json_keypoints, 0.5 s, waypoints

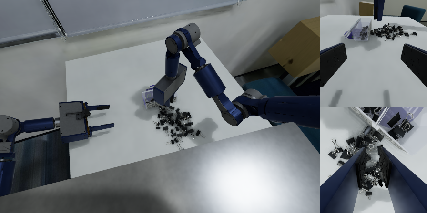R 474 -144 76, 1 -1 -100, 62 -78 1, 19. L 464 124 85, 11 -93 -35, -99 -12 0, 86. Base. Head -14 58. Camera 117 -14 655, 51 -13 -85, -25 -97 0
{"right": {"points": [473.0, -143.6, 195.7, 461.7, -128.9, 75.5, 486.3, -159.7, 75.9]}, "left": {"points": [450.0, 235.4, 127.7, 411.2, 117.5, 85.3, 516.4, 130.4, 85.6]}, "base": [0.0, 0.0, 0.000], "head": [-0.245, 1.012]}

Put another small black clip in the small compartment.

{"right": {"points": [354.0, -111.8, 163.7, 335.9, -105.9, 43.6, 373.7, -117.7, 43.8]}, "left": {"points": [450.1, 235.6, 127.6, 411.4, 117.7, 85.1, 516.6, 130.7, 85.4]}, "base": [0.0, 0.0, 0.001], "head": [-0.244, 1.010]}
